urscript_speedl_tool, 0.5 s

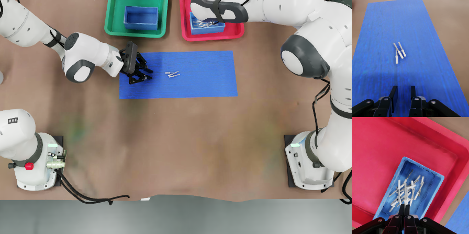R 109 1178 699, 3 100 0, 54 -1 -84, 4. L -126 1240 472, 69 72 -7, -11 0 -99, 24. Camera 1257, -1 97 23, 100 1 0

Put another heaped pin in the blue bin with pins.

speedl(in_tool([0.001, 0.000, 0.036, 0.01, 0.00, 0.03]), a=5) # right
rq_move(255) # right
speedl(in_tool([0.000, 0.000, 0.000, 0.00, 0.00, 0.00]), a=5) # left
rq_move(184) # left
